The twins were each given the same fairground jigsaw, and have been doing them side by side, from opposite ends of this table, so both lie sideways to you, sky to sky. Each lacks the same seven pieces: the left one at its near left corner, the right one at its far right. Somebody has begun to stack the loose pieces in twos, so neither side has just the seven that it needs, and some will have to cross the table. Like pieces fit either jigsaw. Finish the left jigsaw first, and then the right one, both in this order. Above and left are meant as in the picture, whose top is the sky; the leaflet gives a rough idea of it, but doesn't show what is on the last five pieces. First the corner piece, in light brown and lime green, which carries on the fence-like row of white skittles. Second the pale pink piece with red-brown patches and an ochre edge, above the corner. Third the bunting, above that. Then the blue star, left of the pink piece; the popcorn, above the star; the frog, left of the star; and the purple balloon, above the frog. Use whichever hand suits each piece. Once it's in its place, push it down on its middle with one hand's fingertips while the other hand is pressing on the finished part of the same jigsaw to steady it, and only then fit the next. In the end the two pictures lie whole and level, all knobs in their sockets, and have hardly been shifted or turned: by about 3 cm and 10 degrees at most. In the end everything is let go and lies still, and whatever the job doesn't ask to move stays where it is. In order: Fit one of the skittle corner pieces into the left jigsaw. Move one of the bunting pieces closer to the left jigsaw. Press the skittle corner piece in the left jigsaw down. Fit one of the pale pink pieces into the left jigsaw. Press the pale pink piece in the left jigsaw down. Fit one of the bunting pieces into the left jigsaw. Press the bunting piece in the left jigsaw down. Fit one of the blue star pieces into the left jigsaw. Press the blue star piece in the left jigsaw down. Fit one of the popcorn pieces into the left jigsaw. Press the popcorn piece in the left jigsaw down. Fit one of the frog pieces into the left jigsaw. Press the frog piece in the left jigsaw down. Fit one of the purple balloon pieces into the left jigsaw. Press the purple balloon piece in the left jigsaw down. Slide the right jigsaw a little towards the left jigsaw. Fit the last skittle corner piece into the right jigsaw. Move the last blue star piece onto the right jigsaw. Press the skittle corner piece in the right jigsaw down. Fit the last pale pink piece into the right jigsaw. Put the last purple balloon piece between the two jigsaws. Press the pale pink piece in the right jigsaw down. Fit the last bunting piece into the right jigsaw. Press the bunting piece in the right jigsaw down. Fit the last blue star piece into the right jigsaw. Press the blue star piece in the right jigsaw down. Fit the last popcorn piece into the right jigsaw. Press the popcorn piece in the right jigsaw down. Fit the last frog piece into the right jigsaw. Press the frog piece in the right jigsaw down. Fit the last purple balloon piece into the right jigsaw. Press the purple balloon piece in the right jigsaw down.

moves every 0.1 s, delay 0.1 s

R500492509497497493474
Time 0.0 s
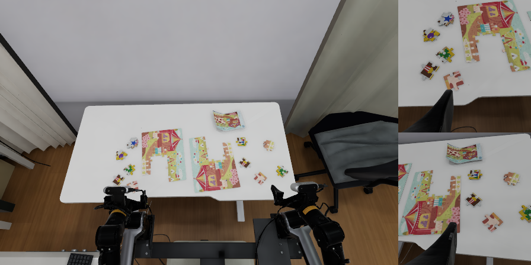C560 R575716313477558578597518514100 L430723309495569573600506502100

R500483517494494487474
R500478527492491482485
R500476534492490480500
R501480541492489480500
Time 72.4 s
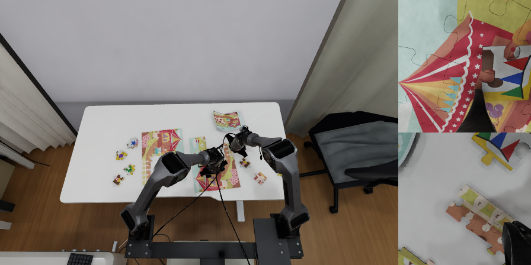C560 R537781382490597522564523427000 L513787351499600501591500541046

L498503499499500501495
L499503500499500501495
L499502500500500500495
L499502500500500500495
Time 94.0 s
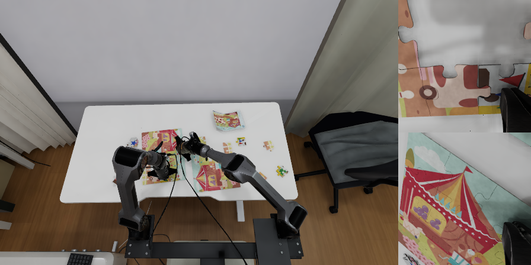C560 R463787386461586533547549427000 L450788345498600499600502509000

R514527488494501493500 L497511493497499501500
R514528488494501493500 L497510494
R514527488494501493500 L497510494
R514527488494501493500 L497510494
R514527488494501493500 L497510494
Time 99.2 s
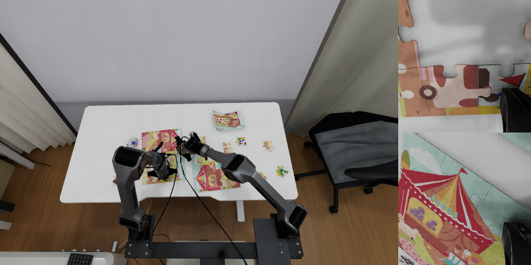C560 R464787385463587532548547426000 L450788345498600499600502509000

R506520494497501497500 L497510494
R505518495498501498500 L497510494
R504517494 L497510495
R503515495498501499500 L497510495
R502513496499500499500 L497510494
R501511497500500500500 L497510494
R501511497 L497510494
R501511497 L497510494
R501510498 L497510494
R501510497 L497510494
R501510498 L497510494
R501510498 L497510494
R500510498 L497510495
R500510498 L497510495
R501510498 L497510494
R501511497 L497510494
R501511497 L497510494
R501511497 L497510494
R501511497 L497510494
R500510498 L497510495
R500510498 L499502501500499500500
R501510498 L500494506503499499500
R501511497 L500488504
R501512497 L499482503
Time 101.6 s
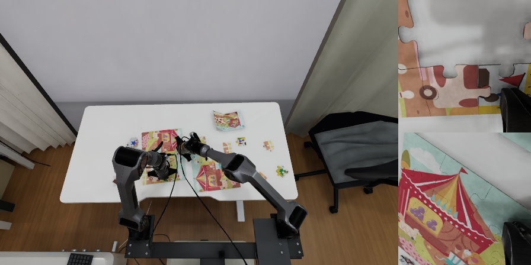C560 R464787385463587532548547426000 L450788345498600500600502509000

R501511497 L489480513501492499540
R501511497 L479480522500485500540
R501512497 L481485521500485499540
R501511497 L480487525501484499531
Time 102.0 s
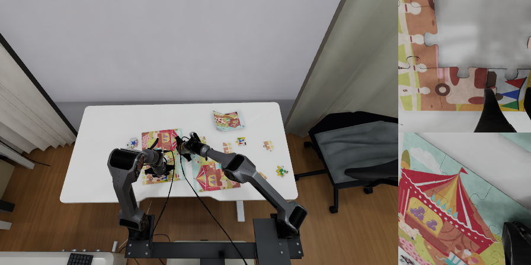C560 R464787385463587532548547426000 L445783350498600500598502519044

R501511497 L476488529501482499517
R501511497 L480489526501484499506
R501512497 L477492527501483499500
R501512497 L474494527500482499500
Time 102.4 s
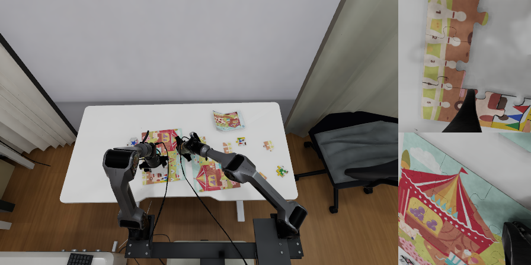C560 R464787385463587532548547426000 L439780358498600502594502534061

R501511497 L476495526499484499500
R501511497 L474494528499483499500
R501512497 L472495529500483499500
R501512497 L472495530500483499500
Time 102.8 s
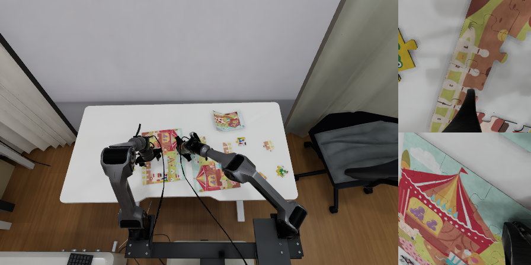C560 R464787385463587532548547426000 L431780366497600501588502548061

R501511497 L470496531500483499500
R501511497 L470496532500483499500
R501512497 L470497532500484499500
R501512497 L470498532500484499500
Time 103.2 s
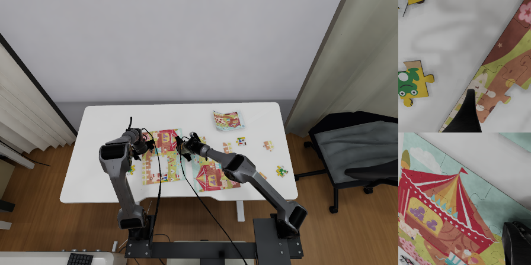C560 R464787385463587532548547426000 L420780377497600501577502564061

R501511497 L470499532500485499500
R501512497 L470499531500485498500
R501512497 L473500529500486498500
R501511497 L477501525500488498500
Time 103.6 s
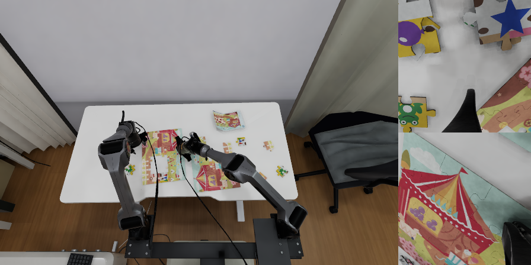C560 R464787385463587532548547426000 L411781387497600500568502573061

R501511497 L481502520500490499500
R501512497 L485501517500492499500
R501512497 L488500514500494499500
R501511497 L489498512500495499500
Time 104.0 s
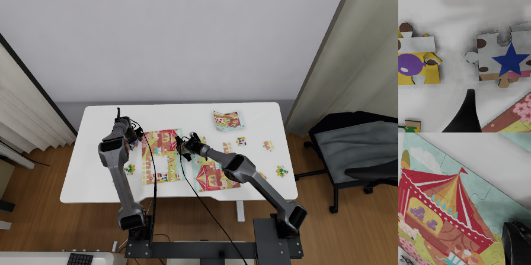C560 R464787385463587532548547426000 L405783393497600500561502579061

R501511497 L492497509501496499500
R501512497 L495499505501497499500
R501512497 L498501503
R501512497 L500503502
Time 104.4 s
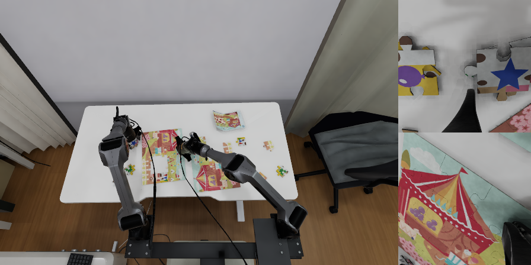C560 R464787385463587532548547426000 L403785395497600499559503581061

R501511497 L501504502
R501511497 L501502502
R501512497
R501512497
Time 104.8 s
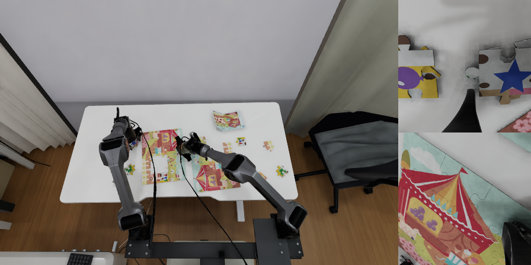C560 R464787385463587532548547426000 L404786394497600499559503581061

R501511497 L499498502
R501511497 L499498502
R501512497 L500498502
R501512497 L500498502
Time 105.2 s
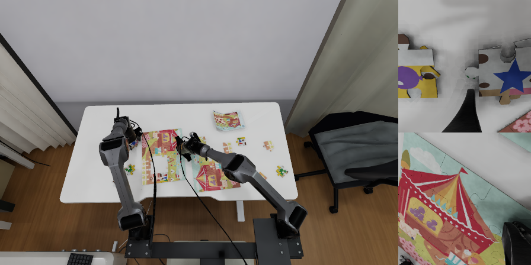C560 R464787385463587532548547426000 L404786394497600499558502581061

R501511497 L500498502
R501511497 L499498501
R501512497 L499499501
R501512497 L499499501
R501512497
R501511497
R501511497
R502512497
R501512497 L500502500
R501511497 L500505500500499500500
R501511497 L499507499500498500500
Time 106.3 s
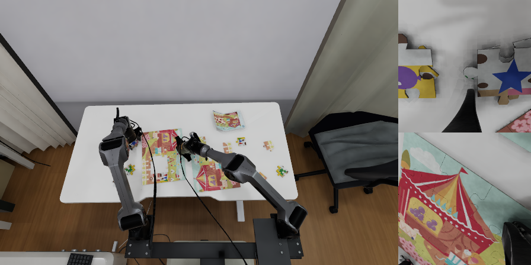C560 R464787385463587532548547426000 L404786395498600500558502582061

R501511497 L500506498
R501511497 L500506498
R500510498 L501506497
R500510498 L501506496
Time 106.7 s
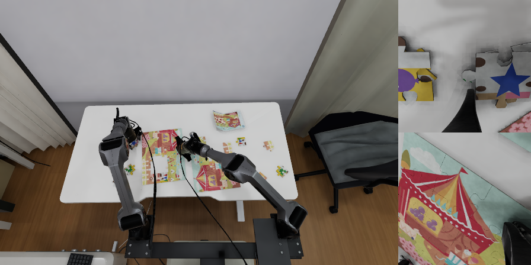C560 R464787385463587532548547426000 L403787395497600501557501582061

R501510498 L501505497
R501511497 L501504497
R501511497 L501504497498500499495
R501511497 L501503498499500499495
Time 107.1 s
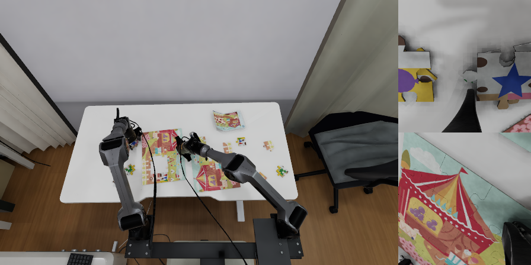C560 R464787385463587532548547426000 L404787395498600500556501583061

R501512497 L500501498499500500495
R501511497 L500499500500500500495
R501511497 L500499499500500500495
R501512497 L500499500500500500495
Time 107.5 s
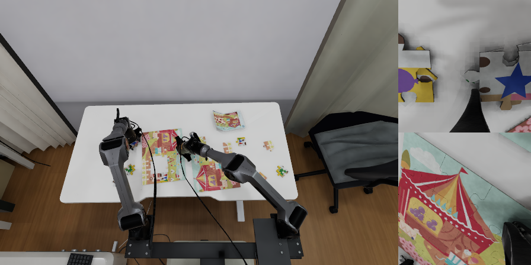C560 R464787385463587532548547426000 L404788395498600500556501583053

R501511497 L500499500500500500495
R501511497 L500499499500500500495
R501511497 L500499500500500500495
R501512497 L500500500500500500508
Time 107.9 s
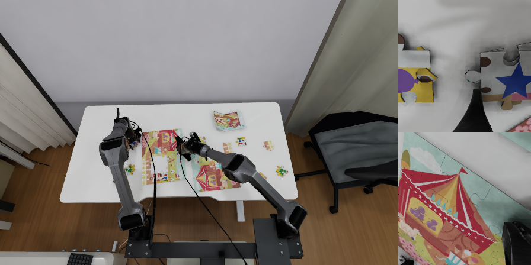C560 R464787385463587532548547426000 L404788395498600500556501583051

R501512497
R501511497
R501512497
R501511497
R501511497
R501511497
R501512497
R501512497
R501511497
R501512497
R501512497
R501511497
R501511497 L500494500
R501512497 L500488500
R502512497 L500484500
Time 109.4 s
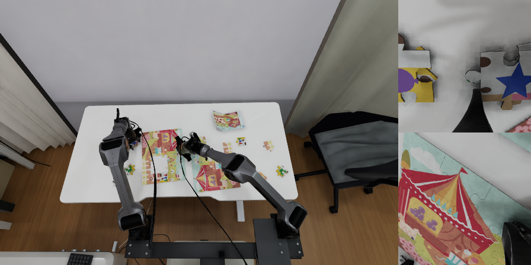C560 R464787385463587532548547426000 L404787395498600500556501583051

R501511497 L500483500
R501511497 L500487501500524501500
R501511497 L500492501500547501500
R501511497 L500495501500566502500
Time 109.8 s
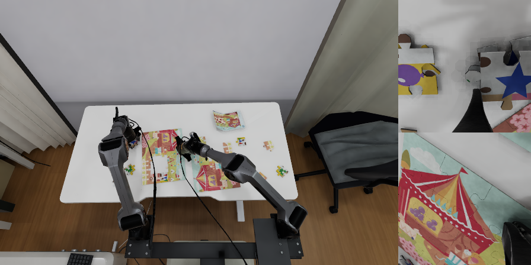C560 R464787385463587532548547426000 L404784394498600500565502576051

R501511497 L499495502500572501500
R501511497 L500495502500574501500
R501511497 L500496502501574501500
R500510498 L500496503501574501500
